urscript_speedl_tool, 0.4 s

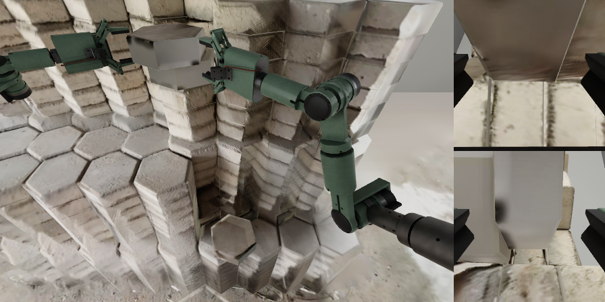R -60 190 581, -67 0 74, 0 -100 -1, 74. L -289 195 712, 86 0 50, 0 100 0, 74. Base. Head -4 42. Camera 1548, 0 66 75, 100 0 0

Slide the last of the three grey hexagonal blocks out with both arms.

speedl(in_tool([0.008, -0.001, -0.018, 0.00, 0.00, 0.00]), a=5) # right
rq_move(0) # right
speedl(in_tool([0.011, 0.001, -0.016, 0.00, 0.00, 0.00]), a=5) # left
rq_move(0) # left
set_base([0.000, 0.000, 0.000])
set_head([0.00, 0.00])
